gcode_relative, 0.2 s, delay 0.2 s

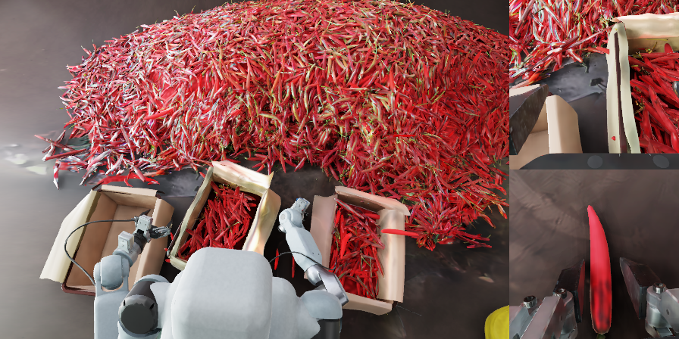R 491 -272 13, 40 -31 -86, -48 -87 9, 32. L 304 337 393, 80 -19 -57, -23 -97 0, 101. Camera 33 -37 1537, 40 3 -92, 10 -99 2

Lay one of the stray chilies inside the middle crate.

T1 G91 G1 X0.6 Y-0.5 Z0.5 A-0.3 B0.0 C0.3 S13.4
